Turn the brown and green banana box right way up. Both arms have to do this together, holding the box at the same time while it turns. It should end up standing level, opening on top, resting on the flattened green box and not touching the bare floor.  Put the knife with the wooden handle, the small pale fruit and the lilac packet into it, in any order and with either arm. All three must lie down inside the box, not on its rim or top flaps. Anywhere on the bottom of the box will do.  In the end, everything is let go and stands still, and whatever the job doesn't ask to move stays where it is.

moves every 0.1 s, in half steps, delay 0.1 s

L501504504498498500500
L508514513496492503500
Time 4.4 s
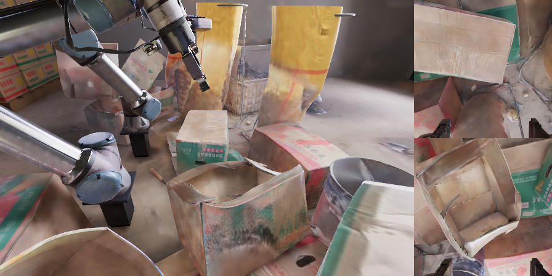C532 R501547392548588505488501599088 L487549544546589504492500600088

L518534531489484505500
L530556548481472510500
L542584568474462513500
L550610583468450518500
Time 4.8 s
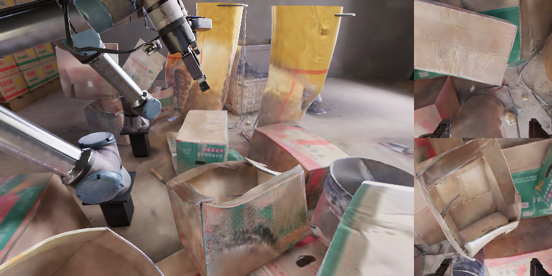C532 R501547392548588505488501599088 L490553548544590502484505599088

L557638594463440522500
L560664600461432525500
L560688602458424529500
L554708599458418533500
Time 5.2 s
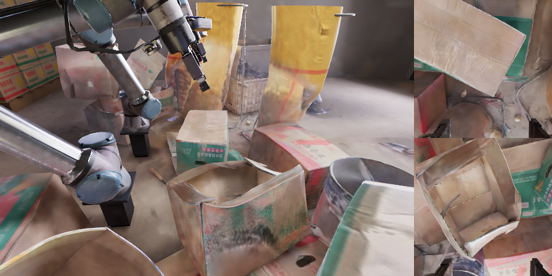C532 R501547392548588505488501599088 L497570560535594498459517590088

L547726593457414537500
L538740583461412539500
L528748570463410542500
L517750557467412542500
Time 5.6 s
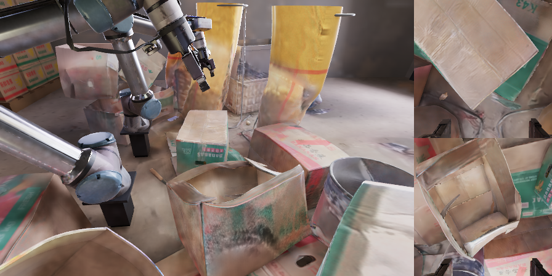C532 R501547392548588505488501599088 L502597571522597491428523565088

L505746543471414543500
L494734530475420541500
L486718518479426540500
L481696508483434536500
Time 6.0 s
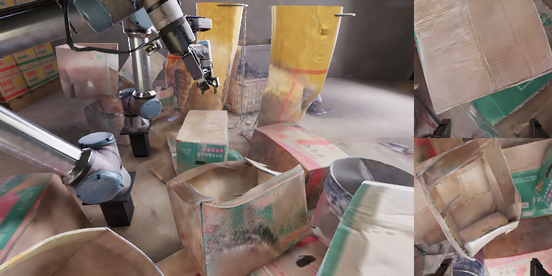C532 R501547392548588505488501599088 L503626577509598485407514533088

L480670501486444533500
L480638498489454527500
L484600496492468519500
L488564497497480512500
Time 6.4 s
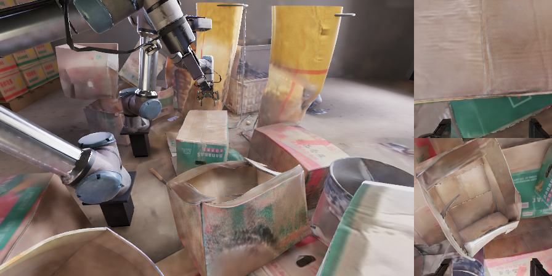C532 R501547392548588505488501599088 L501645577501598480401503511088

L492538497497488508500
L496520498500494504500
L498510500
L498506500
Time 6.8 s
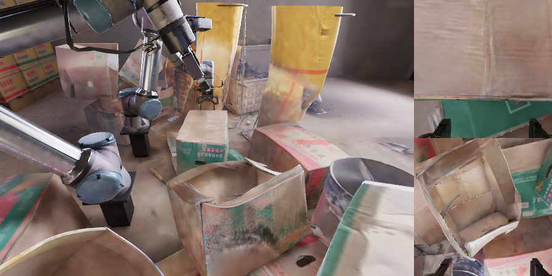C532 R501547392548588505488501599088 L500650577499598479400500506088

hold
hold
hold
hold
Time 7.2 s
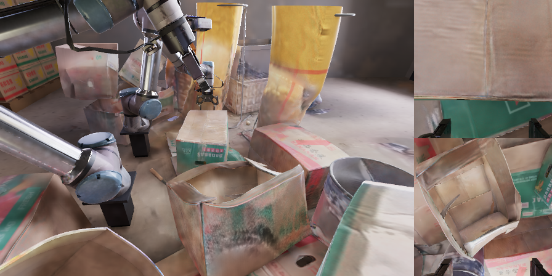C532 R501547392548588505488501599088 L500650577499598479400500505088

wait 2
R507506507500498500500
R523528527498490502500
R547560558493476505500
R572602598491462509500
R590648634486446512500
R598696667484432516500
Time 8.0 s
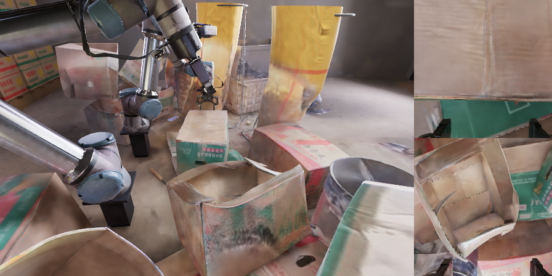C532 R507555399545589508478503597088 L500650577499598479400500506088

R573664638486444512500
R563696655486434514500
R546728667486426514500
R532688635488438513500
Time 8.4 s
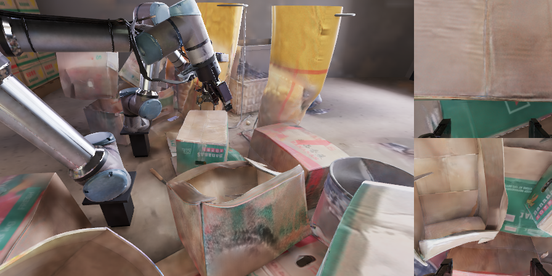C532 R517577418536592513452507588088 L500650577499598479400500506088

R512722647488428513500
R487748650486420514500
R481702619491436511500
R457728620488426513500
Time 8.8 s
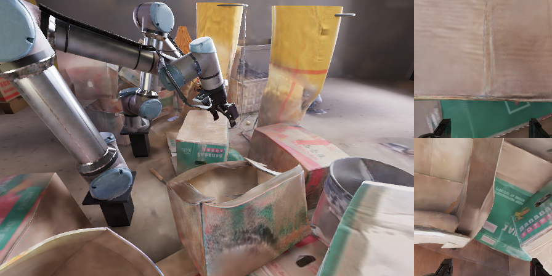C532 R519605436526595518428507569088 L500650577499598479400500506088

R432738612490422513500
R439690585493438511500
R420700579493432511500
R403696565493432511500
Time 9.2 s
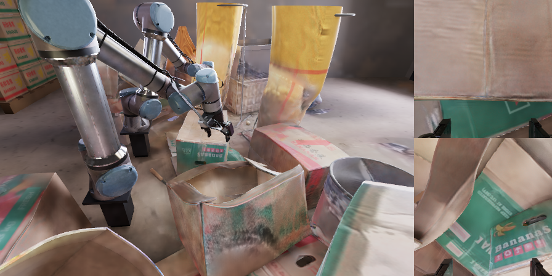C532 R512630448516597520411505545088 L500650577499598479400500506088

R390694555495430511500
R388680542495432511500
R398650530497442510500
R419610518497456508500
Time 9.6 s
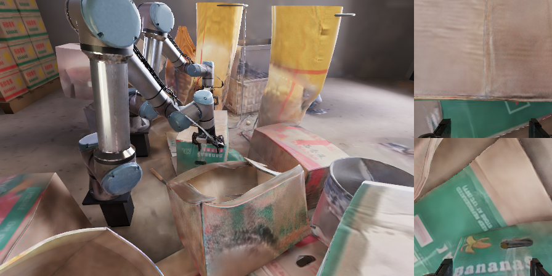C532 R500653455506598521402502518088 L500650577499598479400500506088

R446570509500470504500
R467540504500482502500
R482520502500490502500
R492510501
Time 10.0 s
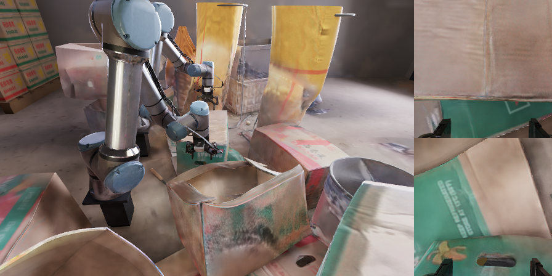C532 R494661456502598521400500506088 L500650577499598479400500506088

R496506501
hold
hold
hold
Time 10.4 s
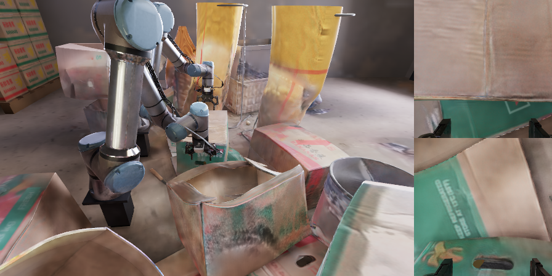C532 R493662456501598521400500505088 L500650577499598479400500506088

hold
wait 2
R502498502500502500460 L500508496
R501498504500502500460 L501518492
R501498508500502500460 L499526490
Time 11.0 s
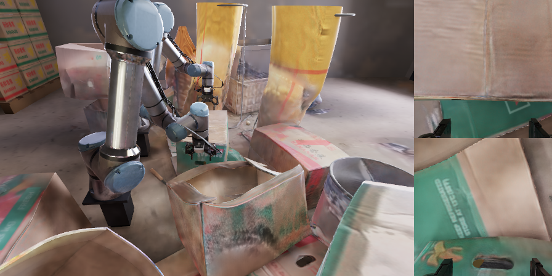C532 R493662456501598521400500505088 L500650577499598480400500506088

R499498508 L498534486
R499498510500500500460 L498538484
R499498510500500500460 L498540484
R501498510500500500460 L498540484
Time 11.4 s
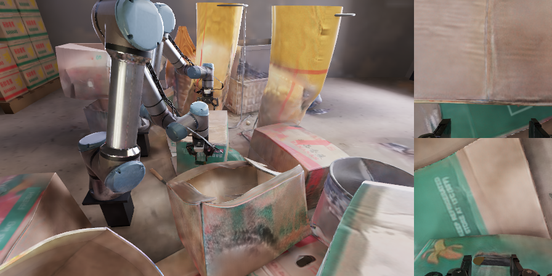C532 R493661457501598521400500506048 L500654575499598480400500506088

R501498510500500500460 L498540484
R501498510500500500461 L498540484
R501498510500500500475 L496540481
R501498512498500500489 L496532481
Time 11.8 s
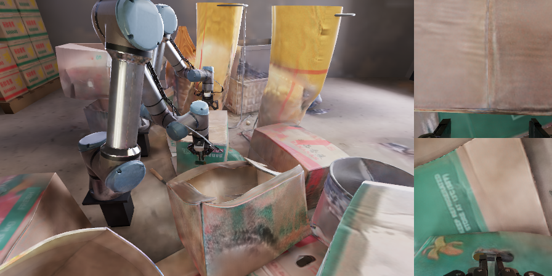C532 R493661459501598521400500506007 L500658574499598480400500506088

R501500512498500500493 L496522481
R499500510 L498514484
R499500510 L498508486
R499500508 L498506488
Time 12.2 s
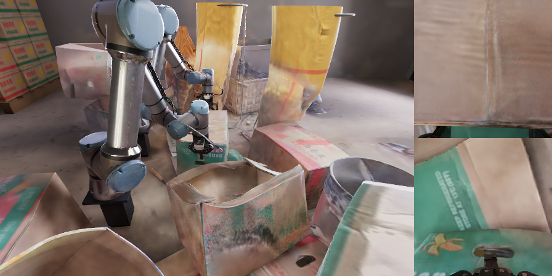C532 R493661460501598520400500506000 L500661572499598480400500506088

R499502508 L498504488
R499502506 L497504490
R499502508 L498504488
R501500510 L498504488
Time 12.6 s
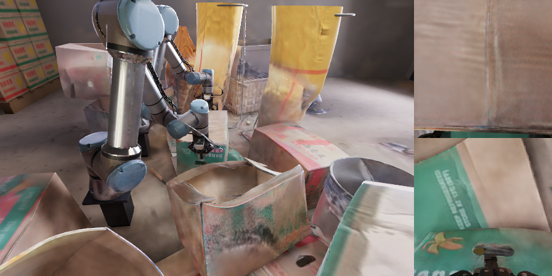C532 R493661461501598520400500506000 L500661571499598480400500505088

R501500510 L498502486
R507490505502496500500 L495494479498498502500
R514482500504494499500 L491486475498496502500
R521474493506490499500 L488480470498492502500
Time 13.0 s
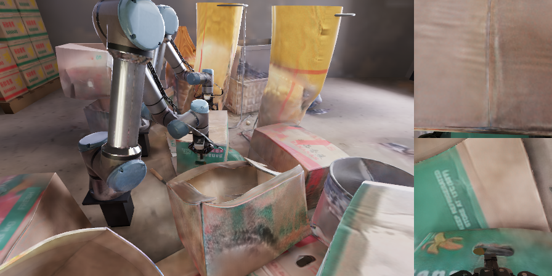C532 R493661461501598519400499505000 L500660571500598481400500505088

R525470491506490499500 L484478468496492501500
R530468490508488499500 L484478466496490501500
R534470488510488499500 L482480464496490501500
R536470486510488499500 L483482462496488501500
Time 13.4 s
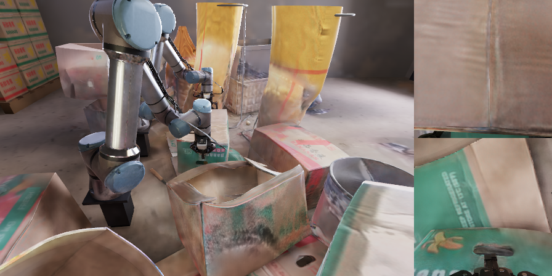C532 R496658458500598521400499501000 L499657569500598481400500501088

R534472486510488499500 L483484462498490502500
R536472484510488499500 L481484459498488500500
R536474484510486499500 L481484457498488500500
R538474485512486499500 L481484457496488500500
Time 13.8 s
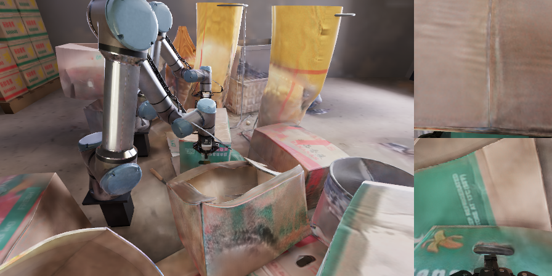C532 R500656456498597524400499496000 L497655566501598481400500495088

R536476484512486499500 L483486458496488500500
R536476484512486499500 L483488456494488501500
R538476485512486499500 L482488453492488501500
R538476483512486499500 L482488451490488501500
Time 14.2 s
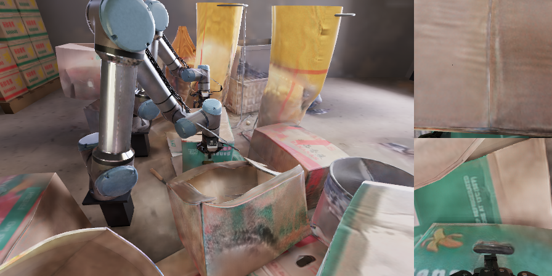C532 R504654453497596527400500491000 L495653563503598480401501490088

R536478484512486501500 L482488453488488501500
R536480484514486502500 L482488451484488500500
R536480484514486502500 L480488451478486497500
R538480485514484502500 L480488447474486497500
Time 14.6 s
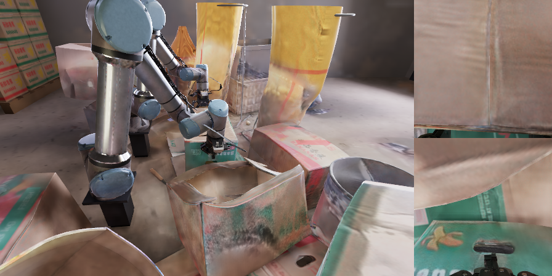C532 R509652450495595531401499485000 L493651559504597476401501485088

R536480486514486502500 L482490449474486497500
R536480486516486502500 L482488447470486496500
R536480486516486502500 L483488445468486494500
R536480484516484504500 L483486443467486494500
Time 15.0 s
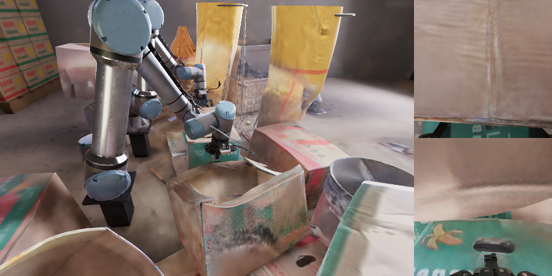C532 R513650447492593536402500480000 L491649555508594467402501479088

R532482488514486504500 L486488450468488494500
R532482488516486504500 L486488448467488492500
R532480488518486504500 L487486446463488491500
R532480488518486504500 L486486448461488491500
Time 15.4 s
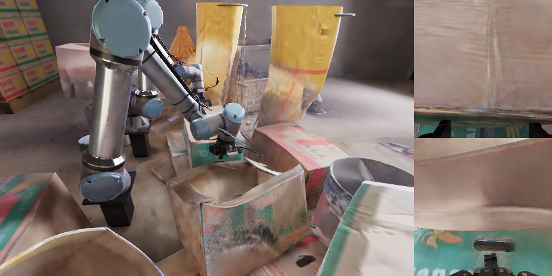C532 R518648445489591540403499474000 L490647550513589456404501473088

R532480488520486504500 L487484446459488489500
R530480490520488504500 L488484448457488489500
R527480491520488504500 L490484450457490487500
R525480491521488507500 L490482450454490484500
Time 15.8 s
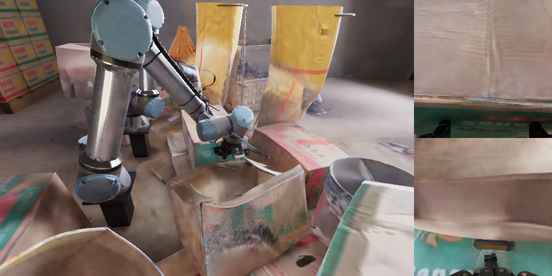C532 R521646443485588545405500469000 L489645545519580443405501468088

R525478493523488507500 L492480451448490483500
R517476496525492509500 L493478457442492481500
R510476501527494509500 L497476463438494480500
R505476505527496509500 L500474470436496478500
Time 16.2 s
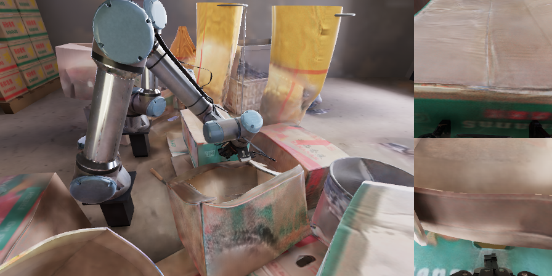C532 R524644441480583552406500465000 L488643541527565429406501465088

R501476506527498509500 L503474474436498478500
R499476508529498512500 L503474476436500478500
R497476508529500512500 L505474478436500478500
R497478510529500512500 L503474478436500478500
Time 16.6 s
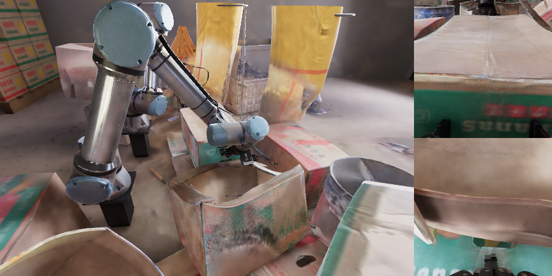C532 R525641441477576560407500464000 L488640540533542415407501464088

R497478510529500512500 L503472478436500478500
R497478510529500510500 L503472478436500476500
R497478510529500510500 L503472478436500476500
R497482510523500509500 L502478480452500482500
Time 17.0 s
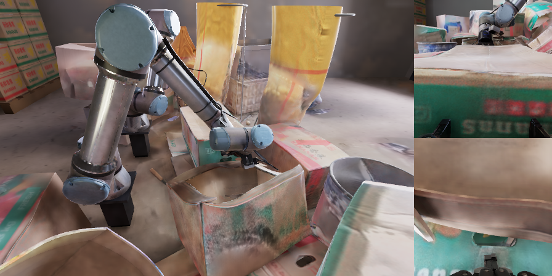C532 R525639441474568569407500464000 L488637539535516408407501464088

R497486510515500506500 L502484482465500490500
R497492508510500503500 L502490482480500496500
R497496508 L502494482488500499500
R497496508 L500496484494500499500
